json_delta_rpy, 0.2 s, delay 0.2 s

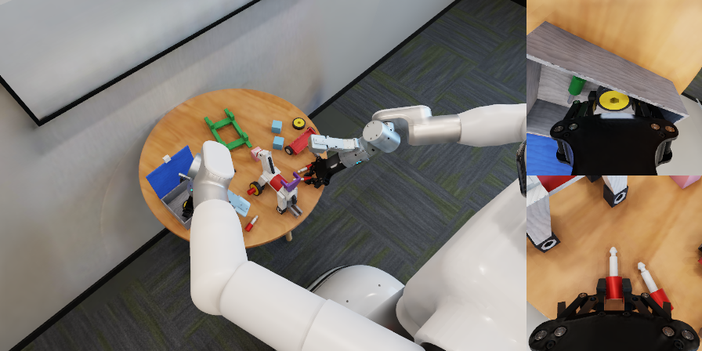R 445 -89 15, 39 51 -76, 79 -61 0, 15. L 598 239 20, 29 19 -94, -56 83 0, 43. Camera 134 358 932, 38 -33 -86, -64 -77 0

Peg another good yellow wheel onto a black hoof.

{"right": {"position": {"x": -0.3, "y": -0.1, "z": 7.6}, "rotation": {"roll": -0.1, "pitch": 0.1, "yaw": 0.0}, "grip": 0.00}, "left": {"position": {"x": -0.8, "y": 0.0, "z": 8.2}, "grip": 0.00}}
